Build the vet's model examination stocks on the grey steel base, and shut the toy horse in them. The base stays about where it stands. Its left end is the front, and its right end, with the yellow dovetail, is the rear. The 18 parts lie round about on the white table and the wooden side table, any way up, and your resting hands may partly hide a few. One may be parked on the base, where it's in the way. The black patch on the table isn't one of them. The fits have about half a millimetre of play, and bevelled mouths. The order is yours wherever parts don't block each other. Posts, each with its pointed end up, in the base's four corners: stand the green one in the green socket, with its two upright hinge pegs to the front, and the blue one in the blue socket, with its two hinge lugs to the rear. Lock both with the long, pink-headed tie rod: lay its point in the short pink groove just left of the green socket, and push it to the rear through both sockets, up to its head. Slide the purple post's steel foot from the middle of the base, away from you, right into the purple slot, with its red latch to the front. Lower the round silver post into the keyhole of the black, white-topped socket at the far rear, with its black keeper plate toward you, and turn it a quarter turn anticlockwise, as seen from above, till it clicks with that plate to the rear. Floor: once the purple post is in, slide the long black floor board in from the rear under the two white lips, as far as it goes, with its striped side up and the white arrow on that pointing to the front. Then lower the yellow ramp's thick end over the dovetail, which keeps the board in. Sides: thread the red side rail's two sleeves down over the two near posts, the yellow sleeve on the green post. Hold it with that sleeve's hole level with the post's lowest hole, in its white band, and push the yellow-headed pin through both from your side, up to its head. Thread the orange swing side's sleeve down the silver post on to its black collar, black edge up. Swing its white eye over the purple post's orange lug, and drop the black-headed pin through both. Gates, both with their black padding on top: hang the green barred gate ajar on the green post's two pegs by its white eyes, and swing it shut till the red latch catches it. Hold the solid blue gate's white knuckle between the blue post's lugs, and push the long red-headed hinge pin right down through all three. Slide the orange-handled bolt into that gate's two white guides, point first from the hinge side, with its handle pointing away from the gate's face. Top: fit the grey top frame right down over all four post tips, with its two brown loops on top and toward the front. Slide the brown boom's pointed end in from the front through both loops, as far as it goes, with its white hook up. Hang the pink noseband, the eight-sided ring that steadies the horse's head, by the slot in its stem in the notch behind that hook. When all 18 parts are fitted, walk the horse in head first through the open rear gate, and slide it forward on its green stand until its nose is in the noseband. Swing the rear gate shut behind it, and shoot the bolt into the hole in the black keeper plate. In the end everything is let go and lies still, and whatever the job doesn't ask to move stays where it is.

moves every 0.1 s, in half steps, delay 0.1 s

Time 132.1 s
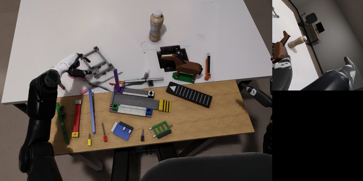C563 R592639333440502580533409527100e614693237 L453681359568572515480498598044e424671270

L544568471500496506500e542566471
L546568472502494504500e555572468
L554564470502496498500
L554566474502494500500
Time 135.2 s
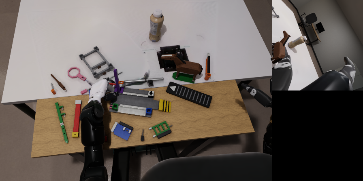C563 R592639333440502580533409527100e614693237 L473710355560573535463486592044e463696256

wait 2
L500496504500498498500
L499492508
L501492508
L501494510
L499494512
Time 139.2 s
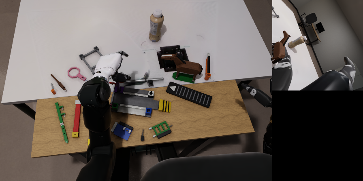C563 R592639333440502580533409527100e614693237 L493661351553581527489476596074e472680276

L570534499491514513500
L563540495491512515500
L561544491493512515500
L555550486491510515500
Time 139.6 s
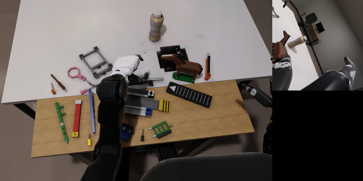C563 R592639333440502580533409527100e614693237 L506669350545588517500481598074e477679275

L552558480489510515500
L550560478489510515500
L546560476489510515500
L544560473491510513500e507514485
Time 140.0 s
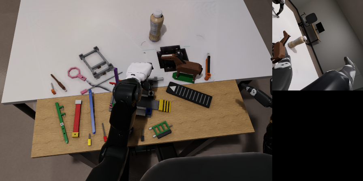C563 R592639333440502580533409527100e614693237 L515680346536593508508489599074e481681273

L540562471491508513500e505514484
L532566472489506513495
L530568472489504511495
L528562474491504507500
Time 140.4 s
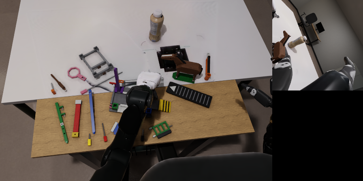C563 R592639333440502580533409527100e614693237 L521692341528596500513496599074e483684269

L522542480494502504500
L511536485496500504500
L507534487496500504500
L507536487
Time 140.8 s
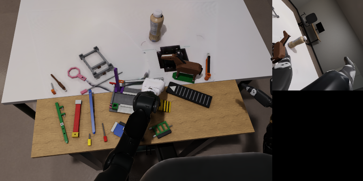C563 R592639333440502580533409527100e614693237 L523698338525597497514499599074e484686266

L505530488
L505524490498498502500
L505520492
L505516492498500500500
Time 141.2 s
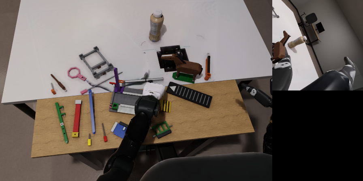C563 R592639333440502580533409527100e614693237 L524703337524597496514500599074e485687264

L502516494498500502500
L502516494
L504514494498498500500
L504510496
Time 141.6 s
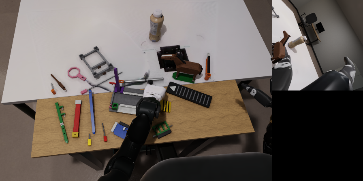C563 R592639333440502580533409527100e614693237 L524705336523597495514502599074e485688263

L502506498
hold
hold
hold
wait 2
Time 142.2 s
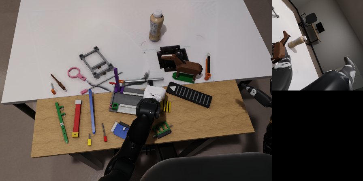C563 R592639333440502580533409527100e614693237 L525706335523597495513502599074e485688262

hold
L502506500
L504510500
L504514498
L504516498
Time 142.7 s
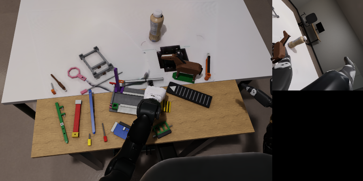C563 R592639333440502580533409527100e614693237 L525708336523597495513502599074e485689262

L504514498
L504514498
L504514498
L506516498
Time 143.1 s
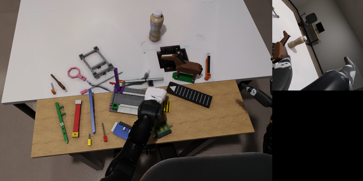C563 R592639333440502580533409527100e614693237 L526710335523597495513502599073e486689261

L504516498
L504514498
L502508498
L502504498
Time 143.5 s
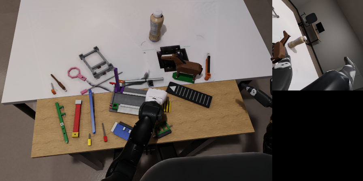C563 R592639333440502580533409527100e614693237 L527713335523597495513502599073e486689260

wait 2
L500502500
L500504500
L498506500
L500506500
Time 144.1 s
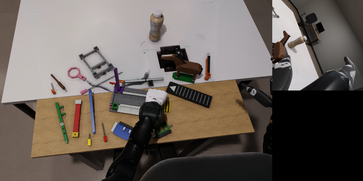C563 R592639333440502580533409527100e614693237 L527713335523597495513502599073e486690260

L500506500
L500506500
L500506500
L500506500
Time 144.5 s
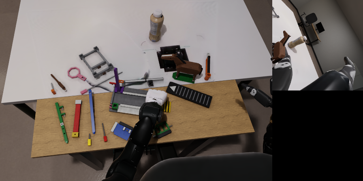C563 R592639333440502580533409527100e614693237 L527714335523597495513502599073e486690260

L500500500
hold
hold
hold
L500500500500500500460
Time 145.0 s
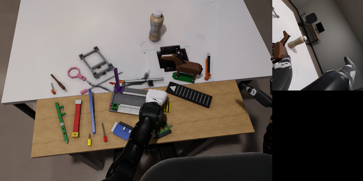C563 R592639333440502580533409527100e614693237 L527714335523597495513502599062e486690260

L498498500500500500460
L498498502502500500460
L500498502502500500460
L500496500500500500460
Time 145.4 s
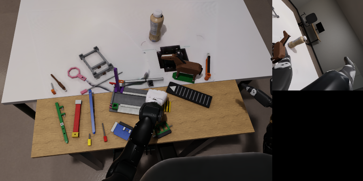C563 R592639333440502580533409527100e614693237 L527714335523597495513502599051e486690260

L500492500
L498486500
L498482502
L500474502
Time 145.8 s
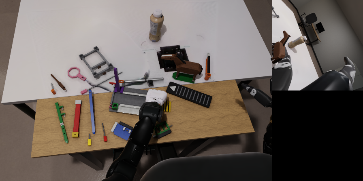C563 R592639333440502580533409527100e614693237 L527712335523597494513503599051e486689261

L500468502
L500458504
L500452504
L502464504
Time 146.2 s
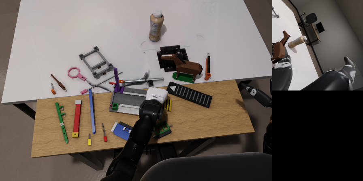C563 R592639333440502580533409527100e614693237 L527706335523597494513503599051e487688262

L502482504
L500496500
L500498500
hold
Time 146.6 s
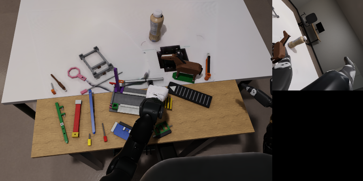C563 R592640333441503581532409527100e614693237 L527704335523597495513502599051e487687264

R495526512492504493500 L496468504506500498490
R490552523483510487500 L489440507510500495490
R488558523481508488500 L489432513515500493490
R490558523481506490500 L471438514514500495490
R492566529477508492500 L455444513514504495490
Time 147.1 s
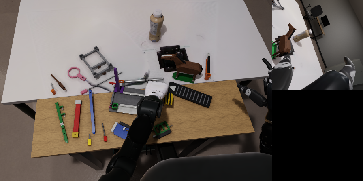C563 R591650338447518583526411536100e614693238 L524692336528596503514493599051e484687265

R492562529476508494500 L449450516514504495490
R488556527478506498478 L437462509512506499490
R488554529476506502478e466516519 L432468501508510501490
R488550529478504504493e460518521 L430474503508508501490e423498516
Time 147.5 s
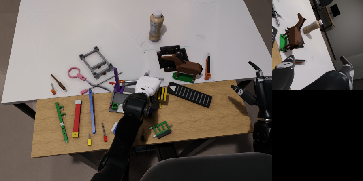C563 R589662343451533581526417550078e611694240 L514685337531595507520486597051e473686268

R482542527479502508500 L426480498504508502490e392490524
R480542525477502508500 L419486490500510506490
R478540522477500506500 L418488492499506508490
R475538518478498504500e454516526 L416490493495502508490
